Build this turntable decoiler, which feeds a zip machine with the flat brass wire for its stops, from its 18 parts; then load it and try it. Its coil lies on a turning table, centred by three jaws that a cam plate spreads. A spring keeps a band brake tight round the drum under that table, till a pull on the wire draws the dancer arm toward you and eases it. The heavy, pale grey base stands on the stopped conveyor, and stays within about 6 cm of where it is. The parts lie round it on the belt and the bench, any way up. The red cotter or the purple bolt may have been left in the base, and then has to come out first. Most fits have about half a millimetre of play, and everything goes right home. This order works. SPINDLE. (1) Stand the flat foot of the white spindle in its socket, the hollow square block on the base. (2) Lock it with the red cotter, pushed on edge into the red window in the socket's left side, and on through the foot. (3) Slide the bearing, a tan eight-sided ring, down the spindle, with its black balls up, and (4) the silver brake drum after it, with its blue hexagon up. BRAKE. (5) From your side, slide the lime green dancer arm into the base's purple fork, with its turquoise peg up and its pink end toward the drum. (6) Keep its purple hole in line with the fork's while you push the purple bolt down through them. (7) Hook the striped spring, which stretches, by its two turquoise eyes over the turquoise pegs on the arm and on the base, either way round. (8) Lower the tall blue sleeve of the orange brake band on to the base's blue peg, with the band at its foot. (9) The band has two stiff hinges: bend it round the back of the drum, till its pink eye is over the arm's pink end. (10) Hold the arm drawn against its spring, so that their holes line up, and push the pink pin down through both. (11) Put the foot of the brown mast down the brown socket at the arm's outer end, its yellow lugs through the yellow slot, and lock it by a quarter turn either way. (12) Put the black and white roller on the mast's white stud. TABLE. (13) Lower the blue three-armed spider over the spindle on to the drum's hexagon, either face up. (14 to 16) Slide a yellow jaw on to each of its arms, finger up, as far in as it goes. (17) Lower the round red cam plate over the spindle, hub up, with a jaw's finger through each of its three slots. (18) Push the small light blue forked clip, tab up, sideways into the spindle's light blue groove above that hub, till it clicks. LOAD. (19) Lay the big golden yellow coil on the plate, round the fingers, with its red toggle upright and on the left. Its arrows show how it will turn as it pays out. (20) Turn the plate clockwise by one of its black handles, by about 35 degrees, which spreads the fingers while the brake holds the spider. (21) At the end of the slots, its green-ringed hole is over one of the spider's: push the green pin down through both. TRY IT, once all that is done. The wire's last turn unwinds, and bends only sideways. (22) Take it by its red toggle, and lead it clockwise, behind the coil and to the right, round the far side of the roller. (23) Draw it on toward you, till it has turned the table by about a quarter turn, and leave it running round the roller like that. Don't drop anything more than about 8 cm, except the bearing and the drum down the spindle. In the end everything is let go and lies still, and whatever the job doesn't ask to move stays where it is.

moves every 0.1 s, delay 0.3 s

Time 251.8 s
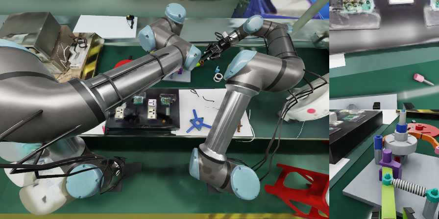C568 R565668413421554473467499594030 L497651375483598505402482513029

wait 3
L500500501
L499501501500502500500
L497503501500506501500
L496506501499511502500
L494509502498516504500
L492512502498520505500
L491514502497524506500
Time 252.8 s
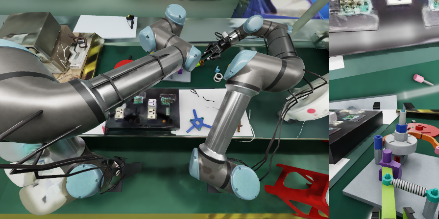C568 R565668413421554473467499594030 L497652375482598505403482516030

L489518502496528508500
L487520502495532509500
L486522502494536510500
L485523502493538511500
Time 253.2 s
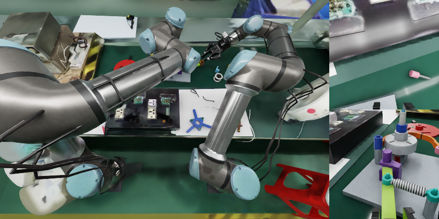C568 R565668413421554473467499594030 L495654375480598507407479531030

L484524502492541512500
L483524502491542513500
L482524502490544514500
L481524502489545514500
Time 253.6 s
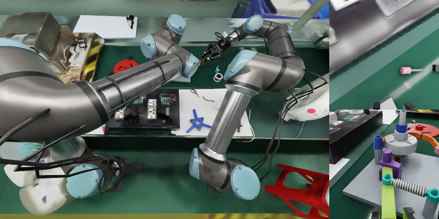C568 R565668413421554473467499594030 L492658376474596509422474557030

L481524501488545515500
L481524501488545515500
L481523501487545516500
L481522501486544516500
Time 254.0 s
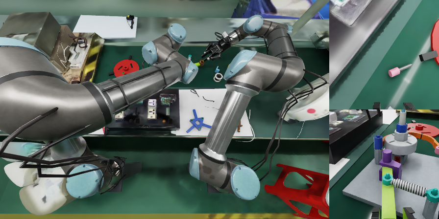C568 R565668413421554473467499594030 L488664376467594512451472583030

L482521501486543516500
L482520501485541516500
L483518501485539516500
L484517501486537516500
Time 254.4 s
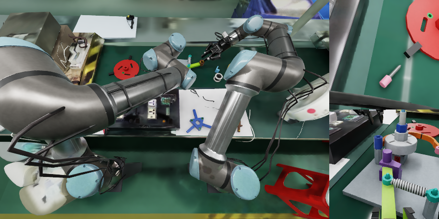C568 R565668413421554473467499594030 L483669376461591516488478597030

L485516500486534515500
L486514500487532514500
L487513500488528513500
L489511500489525511500
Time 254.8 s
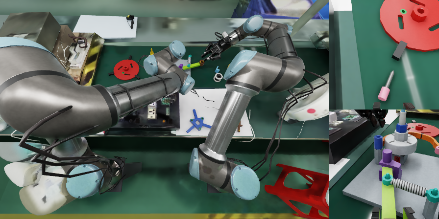C568 R565668413421554473467499594030 L479673376455587519523491597030

L491510500491520509500
L493508500492516508500
L495506500494512506500
L497504500496507504500
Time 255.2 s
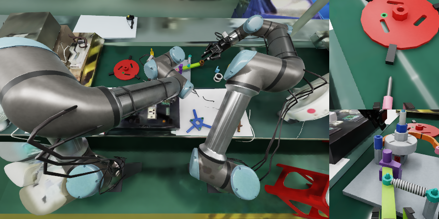C568 R565668413421554473467499594030 L476676376451584522546504589030

L498503500498504502500
L499503500
L499502500
L500502500
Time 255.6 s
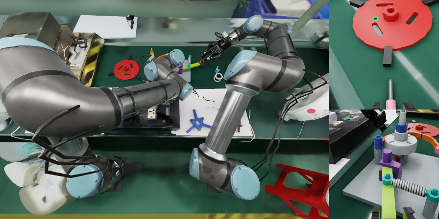C568 R565668413421554473467499594030 L474677376449583523555511583030

hold
hold
hold
hold
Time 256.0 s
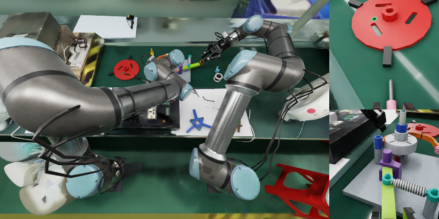C568 R565668413421554473467499594030 L474677376449583523556512582030

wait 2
L499505501500500500494
L499509501500500500494
L498513501500500500494
L498515501
L497516501
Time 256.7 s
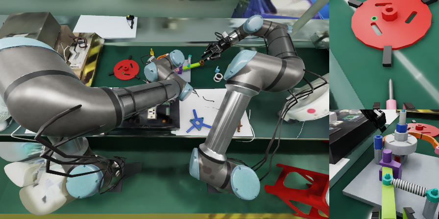C568 R565668413421554473467499594030 L474678376449583523556512582030

L497515501
L497514501
L498512501
L497511501
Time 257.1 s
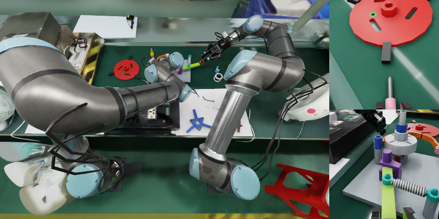C568 R565668413421554473467499594030 L474681377449583523556512582023

L496509501
L496508501
L496507502
L496506502
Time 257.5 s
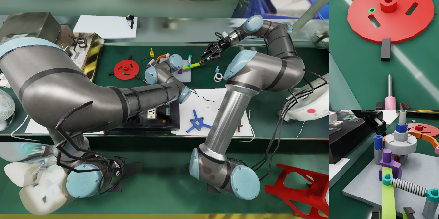C568 R565668413421554473467499594030 L473684377449583523556512582023

L496506502
L496505501
L496505501
L497504501
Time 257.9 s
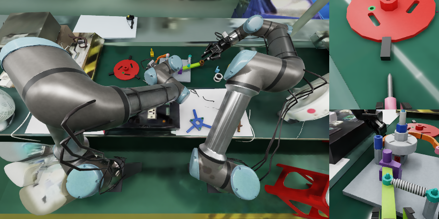C568 R565668413421554473467499594030 L473686377449583523556512582023

L497504501
L497504501
L497504501
L497504501
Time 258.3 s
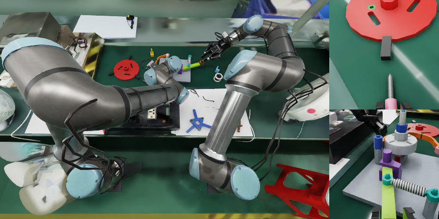C568 R565668413421554473467499594030 L472687377449583523556512582023

L497504501
L497503502
L497503502
L497503502
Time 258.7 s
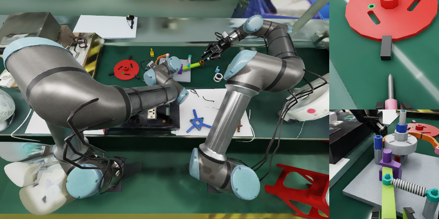C568 R565668413421554473467499594030 L472688377449583523556512582023

L497503501
L498502501500500500476
L498502500500500500476
L499501500500500500476
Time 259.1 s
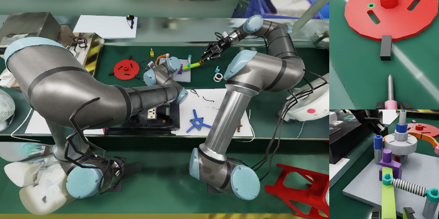C568 R565668413421554473467499594030 L471689378449583523556512582023

hold
L499500500500500500484
L499500500500500500485
L499500500500500500485
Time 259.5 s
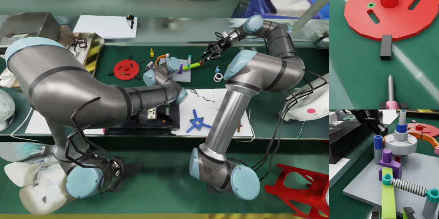C568 R565668413421554473467499594030 L471690378449583523556512582015

L500500500500500500485
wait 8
R500504500500500500515
R500508499500500500515
R500513499500500500515
R500518499500500500515
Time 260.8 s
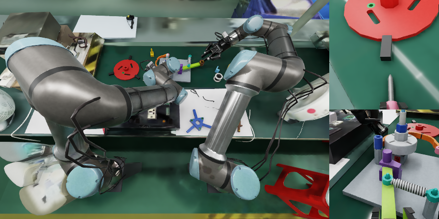C568 R565668413421554473467499594030 L471690378449583523556512582015

R500522499500500500506
R500525499
R500521499
R501521497500501500500
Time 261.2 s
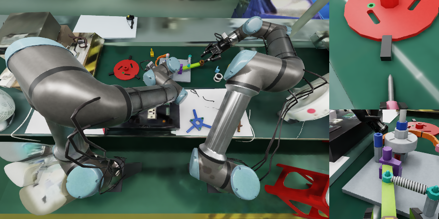C568 R565670413421555473467499594045 L471690378449583523556512582015

R502521494499503500500
R503516489499506500500
R505511484499508500500
R504505485499508500500
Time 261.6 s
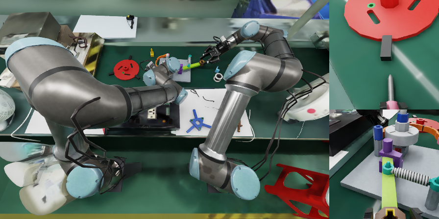C568 R565675413421555473467498594045 L471690378449583523556512582015

R504502483500510500500
R504501481500512500500
R503500484500511500500
R503499482500512500500
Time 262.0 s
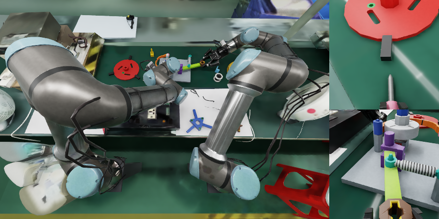C568 R566679410419554477472499596045 L471690378449583523556512582015

R503499481500513500500
R502499483500512500500
R502499483500512500500
R501499482500512500500
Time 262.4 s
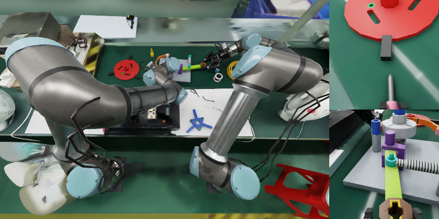C568 R567679406418554485481499598045 L471690378449583523556512582015

R501499483500512500500
R500500483500512500500
R500500484500511500500
R500500485500510500500
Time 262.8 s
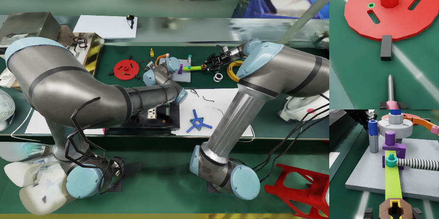C568 R567679402416555493491499600045 L471690378449583523556512582015

R500499487500509500500
R499499488500509500500
R499499489500508500500
R499499490500508500500
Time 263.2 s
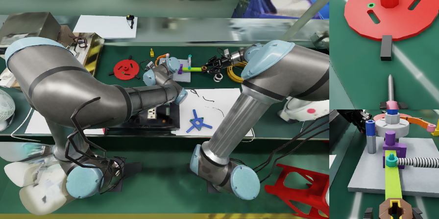C568 R567679398416555501501499600045 L471690378449583523556512582015

R499499490500507500500
R499500491500506500500
R499500492500505500500
R499500493500505500500
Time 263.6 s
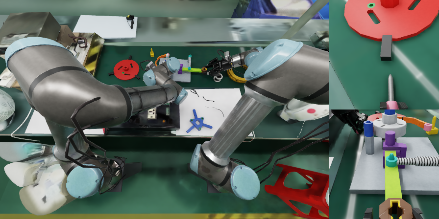C568 R567679395416555507508499600045 L471690378449583523556512582015

R499500494500504500500
R499499494500504500500
R499499495500504500500
R499499495500503500500
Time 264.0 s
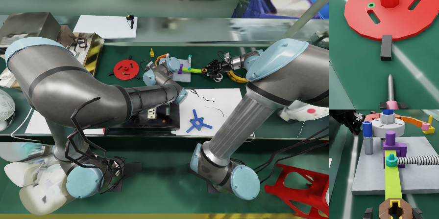C568 R567679393417555511512499599045 L471690378449583523556512582015

R500499496500503500500
R500500496
R500500496500503500500
R499500496500503500500
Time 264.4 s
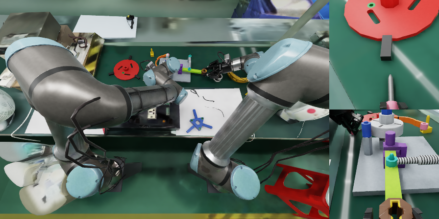C568 R567679392417555513515499599045 L471690378449583523556512582015

R499500496500503500500
R499499495500503500500
R499499495500503500500
R499499495500503500500
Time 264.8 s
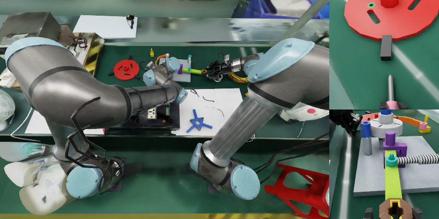C568 R566679391418555515517499598045 L471690378449583523556512582015

R500499496
R500500497
hold
hold
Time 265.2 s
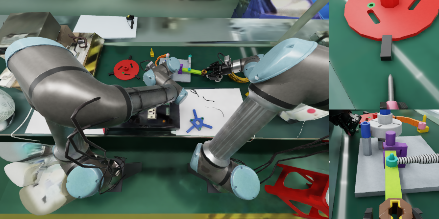C568 R566679390418555517520499598045 L471690378449583523556512582015

hold
hold
hold
hold
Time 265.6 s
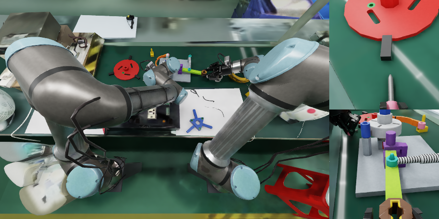C568 R566679390418555518521499598045 L471690378449583523556512582015

hold
L499494500
L500488500
L500483500
L500478500
L500476500
L500480500
L500485500
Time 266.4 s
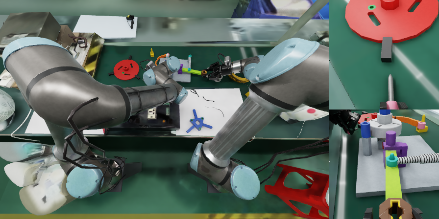C568 R566679389418555518521499598045 L471688378449583523556512582015

L500490500
L500494500
L500496500
L500498500
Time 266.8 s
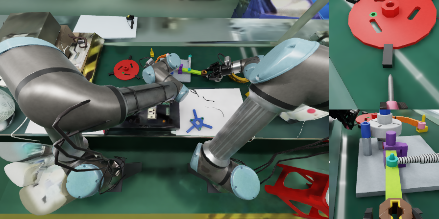C568 R566679389418555518521499598045 L471683378449583523556512582015

hold
hold
hold
hold
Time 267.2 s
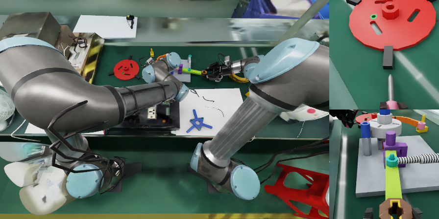C568 R566679389418555518521499598045 L471682378449583523556512582015

L500499501500499499490
L502496504502496499490
L504491509505492498490
L506484515509487497490
L508478520513482496490
L510472526517477495490
L511466530520472494490
L512461533522469493490
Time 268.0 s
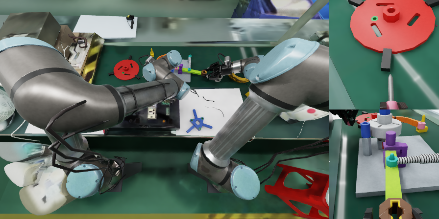C568 R566679389418555518521499598045 L472680380449583524552508585015

L512456535524466492490
L511453535526465491490
L510450535527464491490
L509449534528464490490
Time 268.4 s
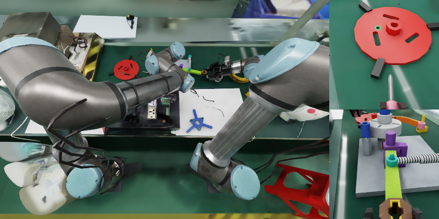C568 R566679389418555518521499598045 L474671387448581525532491594015

L507449533527464490490
L506450531526466490490
L504453528525468491490
L503457524522472492490
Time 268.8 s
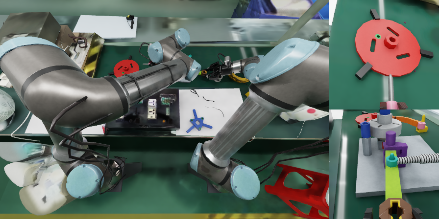C568 R566679389418555518521499598045 L477659395446579528502468595015

L502463520519475493490
L501470516516480494490
L500479512512485496490
L500487508507491497490
